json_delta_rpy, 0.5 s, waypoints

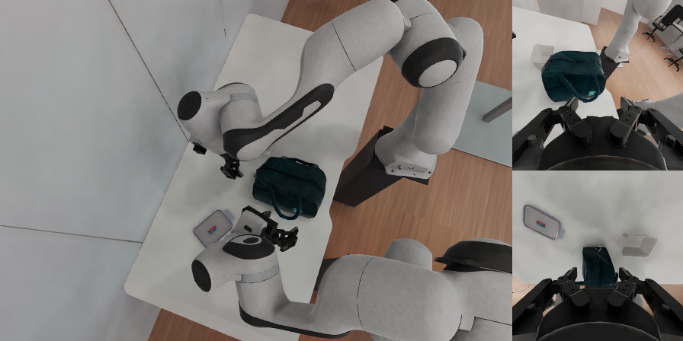R 477 34 211, -35 -4 -94, 4 -100 3, 85. L 313 173 224, -39 -59 -70, -92 23 31, 85. Camera 339 310 1171, 10 -26 -96, -94 -34 0

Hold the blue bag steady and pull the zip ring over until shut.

{"right": {"position": {"x": -1.5, "y": 0.3, "z": 2.4}, "rotation": {"roll": 1.5, "pitch": 1.3, "yaw": 0.0}}, "left": {"position": {"x": 3.1, "y": -1.4, "z": -2.7}, "rotation": {"roll": 0.0, "pitch": 0.5, "yaw": -0.5}}}
